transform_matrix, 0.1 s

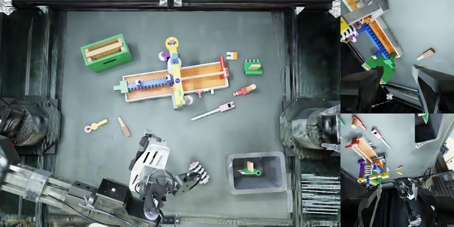R -4 -304 325, -1 67 -74, -99 12 12, 53. L -36 62 167, 58 10 -81, -77 40 -50, 44. Camera -5 -7 717, 7 1 -100, 1 -100 0
right matrix: -0.165 -0.986 -0.006 -0.004 -0.730 0.118 0.673 -0.304 -0.663 0.116 -0.739 0.325; gripper: 0.053
left matrix: -0.276 -0.769 0.576 -0.036 -0.912 0.399 0.096 0.062 -0.304 -0.499 -0.811 0.167; gripper: 0.044

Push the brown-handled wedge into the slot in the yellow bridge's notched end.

right matrix: -0.173 -0.985 -0.006 -0.004 -0.722 0.123 0.681 -0.300 -0.670 0.122 -0.732 0.330; gripper: 0.054
left matrix: -0.421 -0.735 0.532 -0.047 -0.828 0.551 0.106 0.074 -0.371 -0.395 -0.840 0.157
